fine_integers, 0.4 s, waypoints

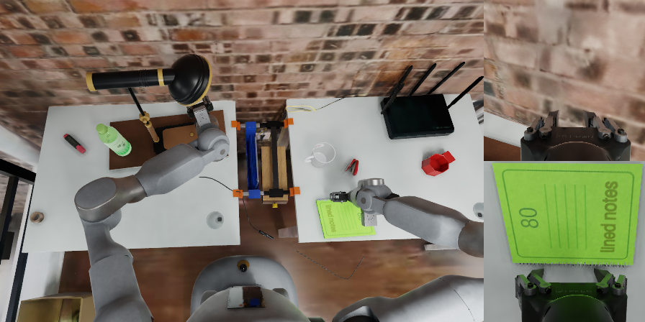R 382 -394 8, 23 1 -97, -3 100 0, 84. L 758 159 165, 86 26 -44, 32 -95 6, 41. Camera 168 5 1148, 31 -1 -95, -4 -100 0
38162,-39394,772,-469,29103,41,8436,75754,15874,16534,-25198,-4598,-15961,4101

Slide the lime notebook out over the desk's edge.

36049,-39889,726,321,29096,-44,8376,75749,15854,16560,-25183,-4620,-15959,4176
